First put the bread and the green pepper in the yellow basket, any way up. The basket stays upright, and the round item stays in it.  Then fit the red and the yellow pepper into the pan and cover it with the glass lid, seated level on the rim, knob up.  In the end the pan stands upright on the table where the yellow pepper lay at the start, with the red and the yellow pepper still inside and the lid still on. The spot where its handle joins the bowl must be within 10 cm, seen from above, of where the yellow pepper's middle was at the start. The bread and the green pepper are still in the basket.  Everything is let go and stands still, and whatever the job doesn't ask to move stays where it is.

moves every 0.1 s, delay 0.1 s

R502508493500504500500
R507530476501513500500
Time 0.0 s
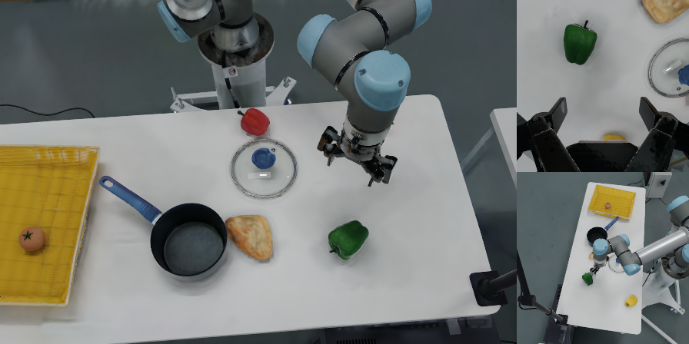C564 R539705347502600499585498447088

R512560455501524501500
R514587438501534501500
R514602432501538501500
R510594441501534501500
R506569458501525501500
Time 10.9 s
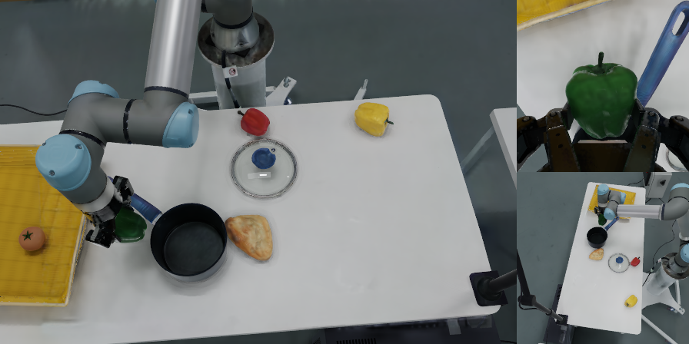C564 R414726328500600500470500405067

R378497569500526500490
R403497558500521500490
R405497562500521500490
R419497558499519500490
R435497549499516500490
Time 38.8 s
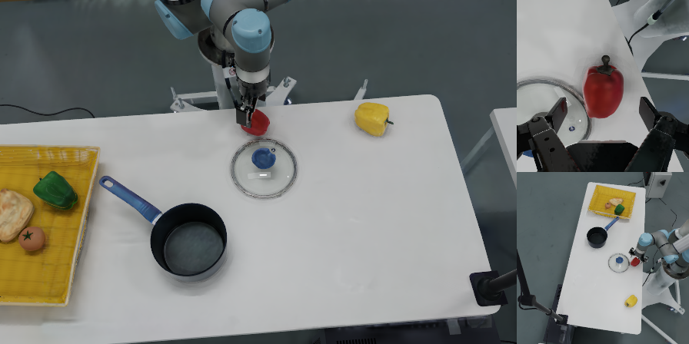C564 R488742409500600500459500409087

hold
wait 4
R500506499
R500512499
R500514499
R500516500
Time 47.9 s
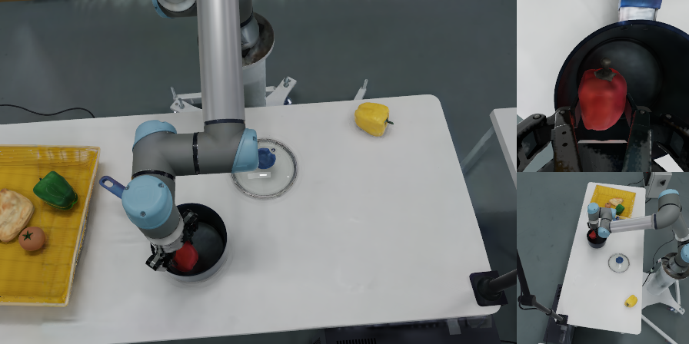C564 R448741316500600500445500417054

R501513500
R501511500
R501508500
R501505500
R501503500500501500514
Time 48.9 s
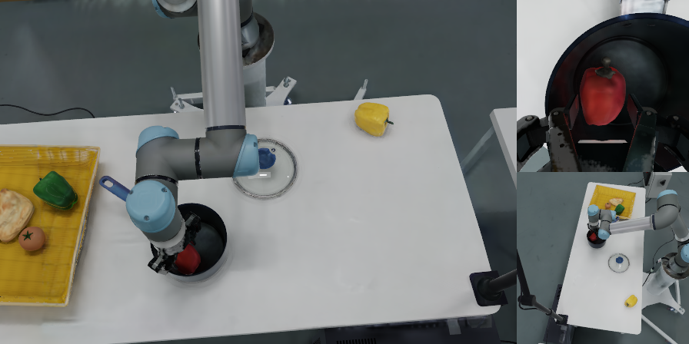C564 R448746316500600500444500417062

R500484500
R500479499
R500476499
R500475499
R499475499500500500527
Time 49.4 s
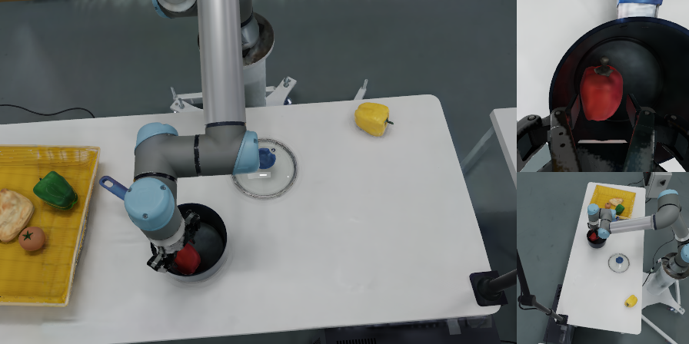C564 R448742317500600500444501417060

R499474499500500500527
R499479499500500500527
R499485499500500500527
R499489499499500500515
R499493499
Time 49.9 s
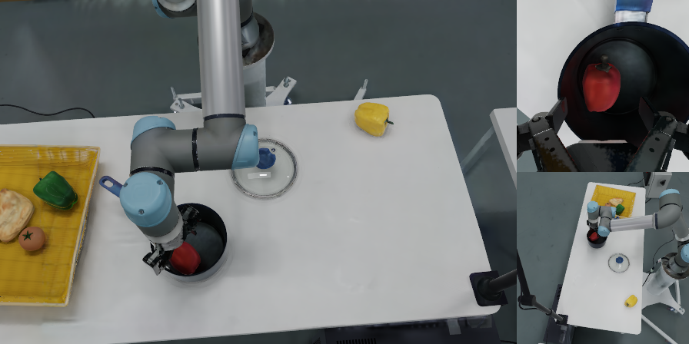C564 R448737316500600501444501417087

R500494499
R500495499
R500496500
R500498500
hold
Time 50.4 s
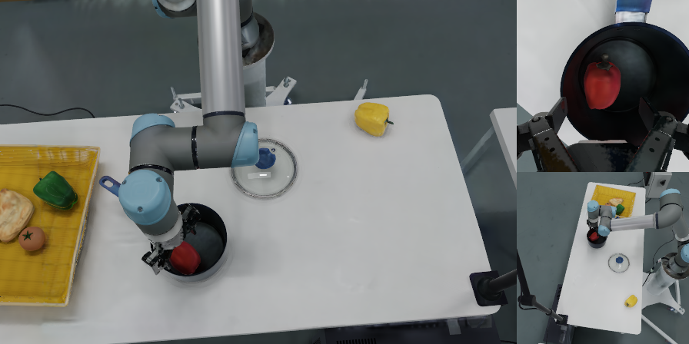C564 R448735316500600500444500417087

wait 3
R508501501
R531500504
R567500509
R609499519
R648499535
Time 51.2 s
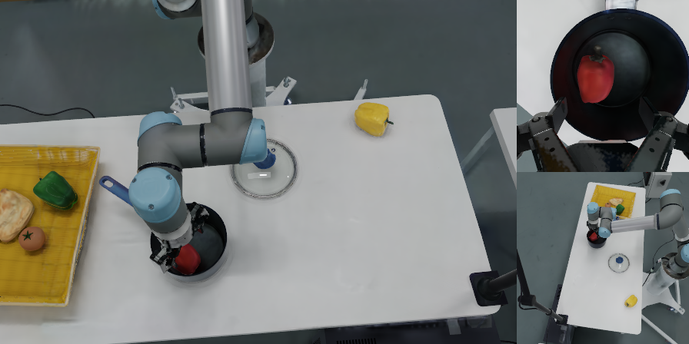C564 R455735317500600500444500417087

R625500532
R646500549
R608501540
R631502561500499500500
R599501549
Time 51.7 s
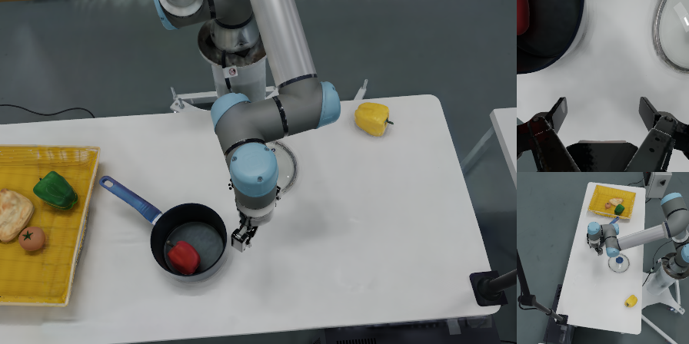C564 R497735330500600500444500417087

R623503574
R593502559
R613504585
R585503568
R599505593
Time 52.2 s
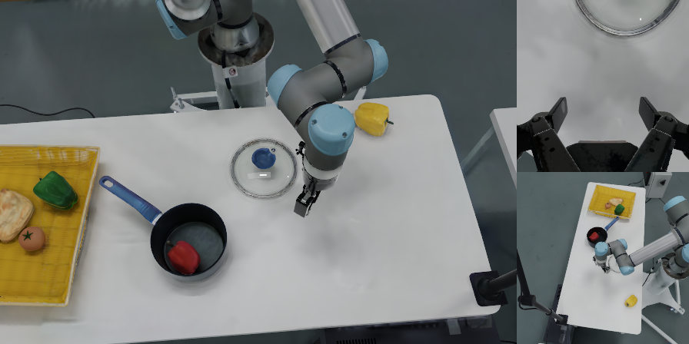C564 R526736349500600500445500417087

R574504574
R583506596500499500500
R583508612
R565507593
R561508602
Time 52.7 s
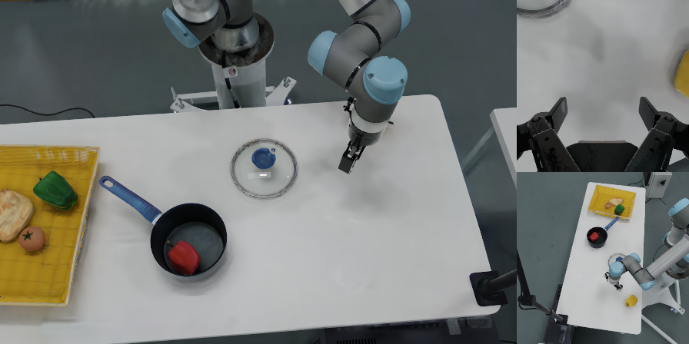C564 R552737376500600500445500416087

R551509599
R543508593
R532507575
R520505551
R511503530
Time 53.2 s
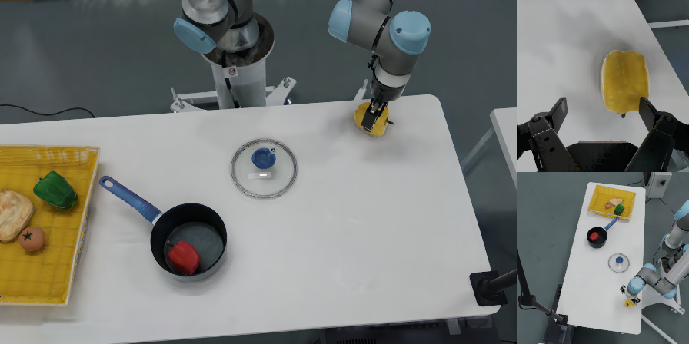C564 R566740406500600500446500416087

R506502516
R503501508
R501500503
hold
R499500498
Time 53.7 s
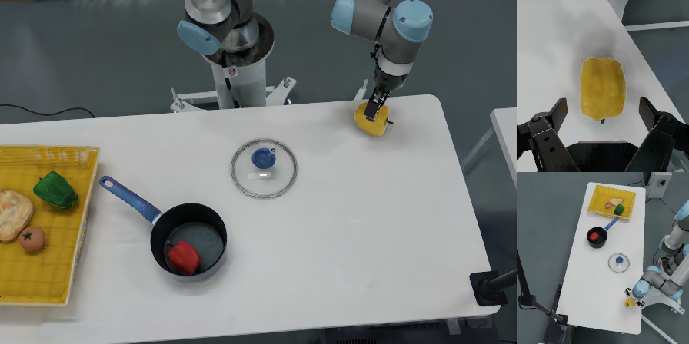C564 R568740411500600500446500416087

R499500497
R499500497
R499500498
hold
hold
hold
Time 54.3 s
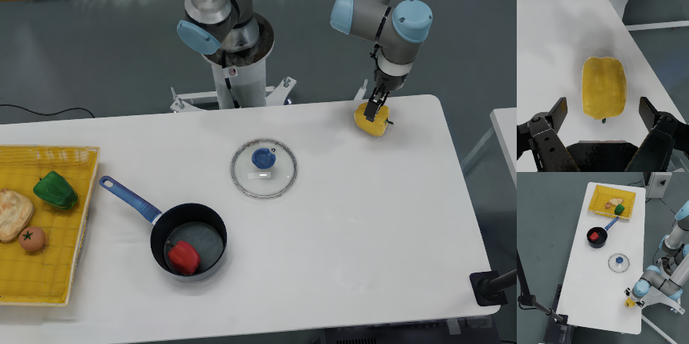C564 R568740410500600500446500416087

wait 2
R500504500
R500508500
R501512500
R500515501
R500515501
R500514501
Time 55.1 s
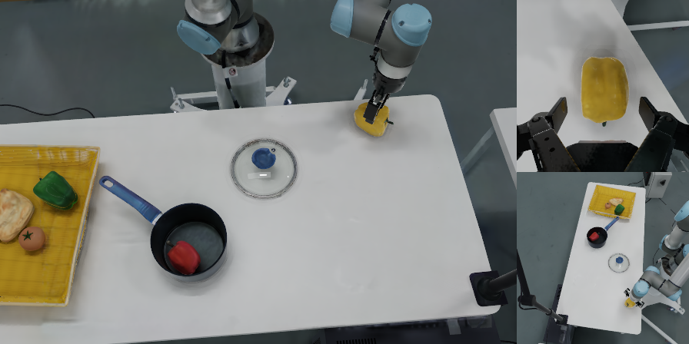C564 R568742410500600500446500416087

R500514501
R500513500
R500512500
R500510500
R500507500
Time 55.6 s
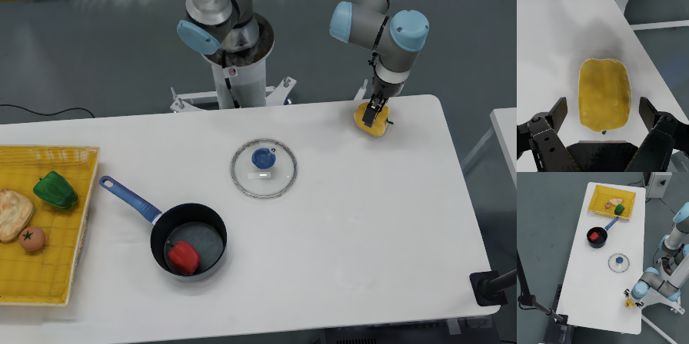C564 R568746410500600500446500416087

R500504501
R499502501500499500460
R499501501500499500460
R500500501500499500460
hold
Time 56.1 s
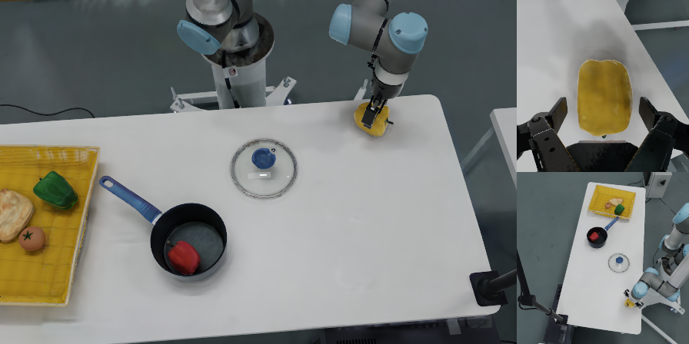C564 R568748410500600500446500416081

R500499500500500500460
R500499500500500500460
R500499500500500500460
R500499500500500500460
R500494500
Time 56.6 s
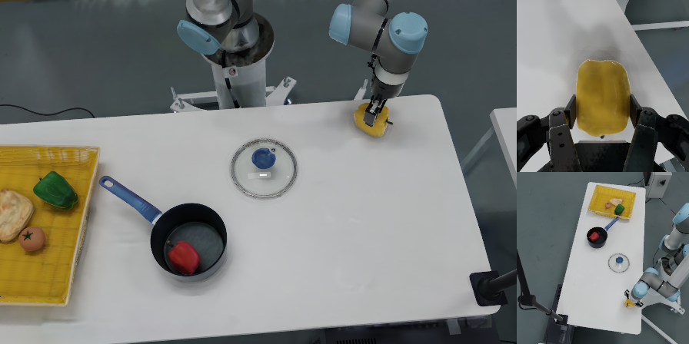C564 R568748411500600500446500416062

R500490500
R500485500
R501482499
R501481499
R501480499
R501480499
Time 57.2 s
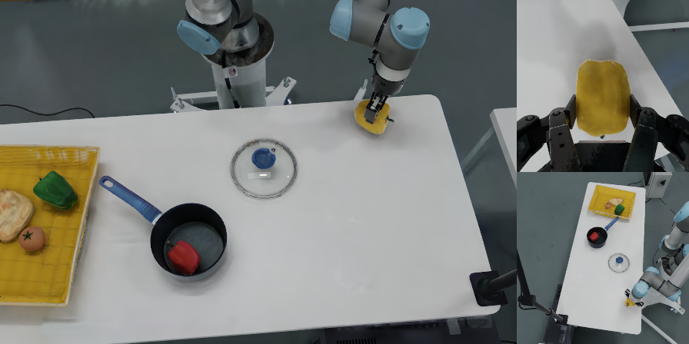C564 R567744411500600500446500416062

R501480499
R501484499
R501489499
R500493499
R500496499
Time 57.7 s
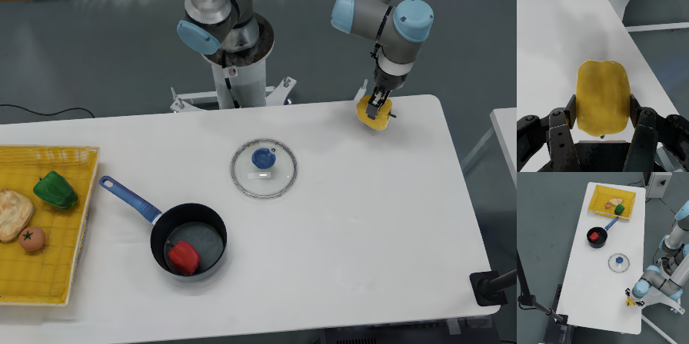C564 R568739411500600500446500416062

R500497499
R501498499
R501498499
hold
hold
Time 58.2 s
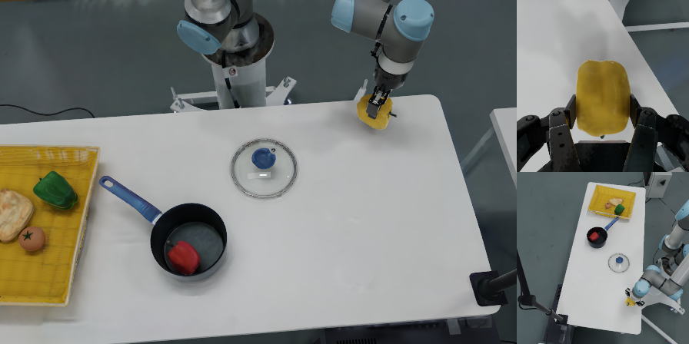C564 R568739411500600500446500416062

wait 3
R497500495
R490497478
R477492453
R458487424
R435482397
R443485413
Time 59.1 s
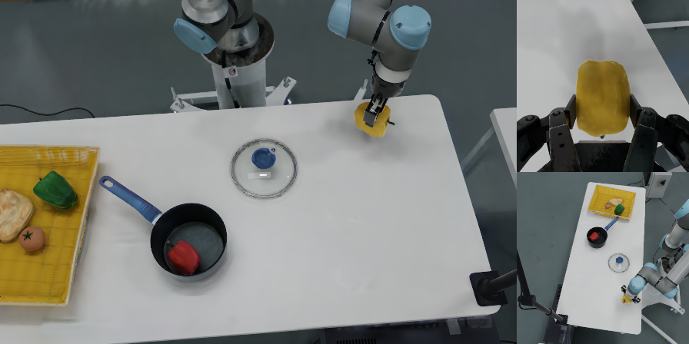C564 R563736400500600500446500416062

R421482398
R397479388
R412484409
R385481400
R411486428
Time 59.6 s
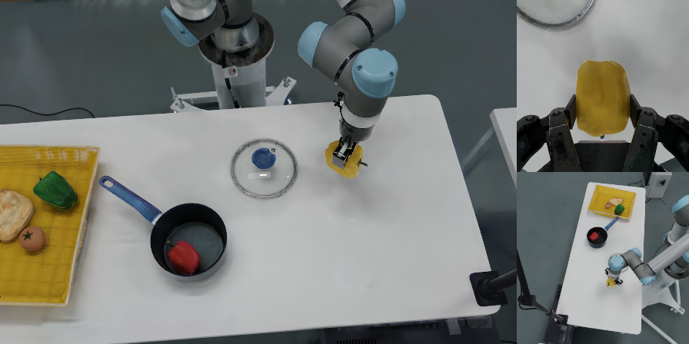C564 R541730369500600500446500416062

R383483421
R408488443
R379484437501501501490
R405489454
R379486451
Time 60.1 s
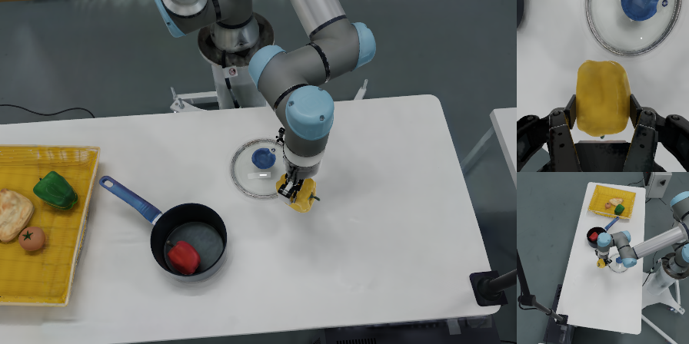C564 R507725344500600500446500416062

R363485455
R387488465
R381488471
R392490479
R410492486
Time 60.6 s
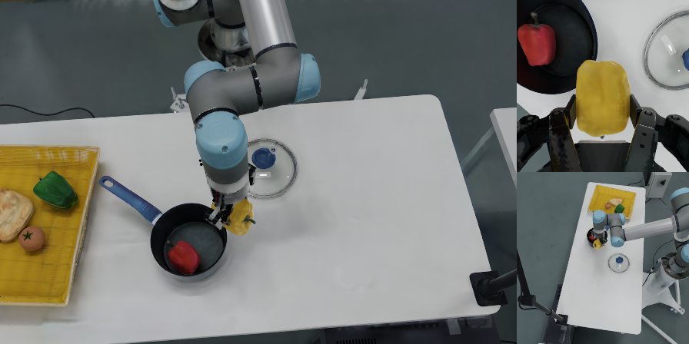C564 R475721333500600500445500416062

R436495491
R461498496
R479500498
R490501499
R496502500
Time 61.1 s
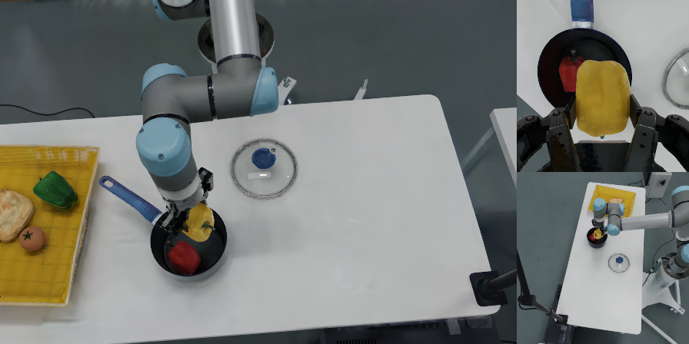C564 R457718329500600500445500416062

R498502500
R499502500
hold
hold
hold
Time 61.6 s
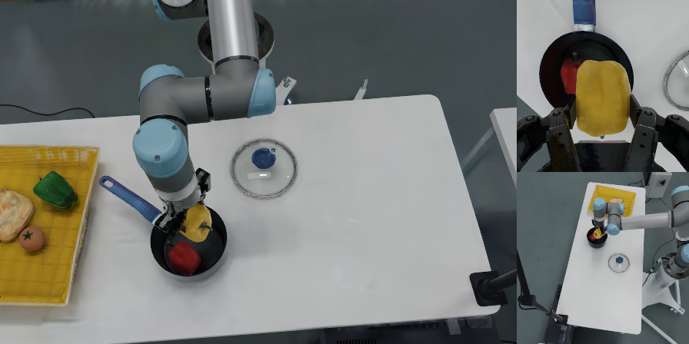C564 R456719329500600500445500416062

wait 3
R501505500
R501510500
R501515500
R500519501500499500490
R500521501
R500522501
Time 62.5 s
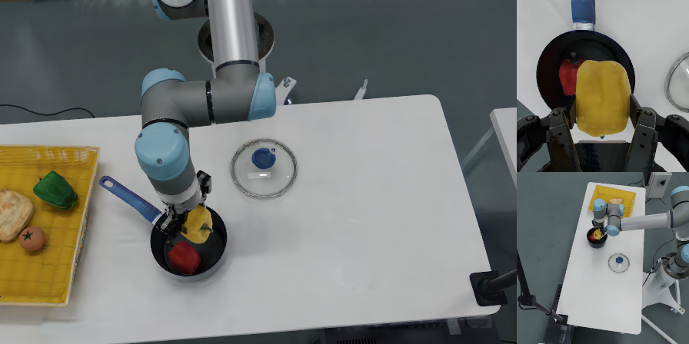C564 R456722329500600500446500416062

R500522500
R500523500
R500523500
R500523500
R500523500
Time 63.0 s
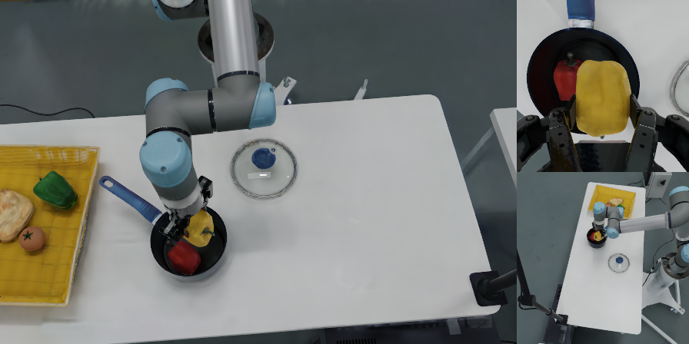C564 R456728329500600500446500416062

R500522501
R500522501
R500522501
R500520500
R500518500
